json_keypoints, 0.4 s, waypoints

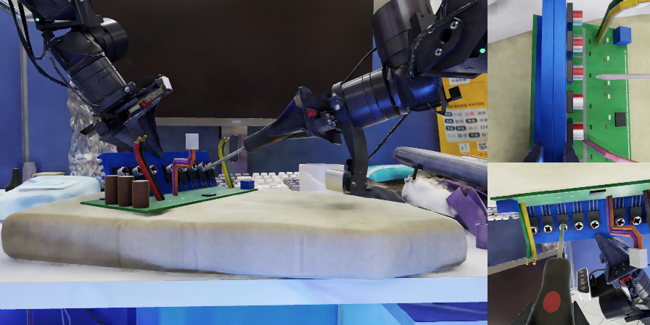R 435 -60 143, 54 79 -30, -80 59 10, 26. L 484 124 111, 29 -53 -80, -50 -79 34, 16. Camera -36 -10 123, 100 0 -5, 0 -100 0
{"right": {"points": [370.2, -154.2, 178.4, 453.4, -73.3, 140.3, 416.4, -46.2, 145.0]}, "left": {"points": [449.6, 187.3, 206.6, 475.0, 109.7, 116.8, 493.1, 138.4, 104.4]}}

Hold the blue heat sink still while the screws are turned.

{"right": {"points": [377.1, -148.4, 182.4, 449.8, -59.1, 147.0, 433.6, -47.5, 148.7]}, "left": {"points": [446.6, 182.3, 202.6, 471.3, 111.4, 108.5, 481.6, 127.0, 101.5]}}
